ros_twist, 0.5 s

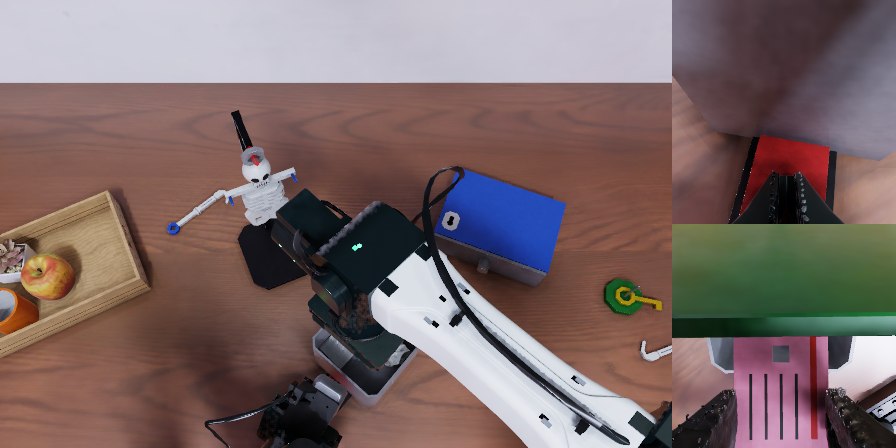R 237 -25 173, -1 0 -100, -67 -74 1, 43. L 185 21 26, 69 -43 -58, -53 -85 0, 0. Camera 74 -4 803, 44 1 -90, 0 -100 -1

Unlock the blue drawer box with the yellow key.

right_twist: {linear: {x: -0.001, y: -0.001, z: -0.003}, angular: {x: 0.00, y: 0.01, z: 0.00}}
right_gripper: {position: 0.061}
left_twist: {linear: {x: 0.000, y: 0.000, z: 0.000}, angular: {x: 0.00, y: 0.00, z: 0.00}}
left_gripper: {position: 0.000}
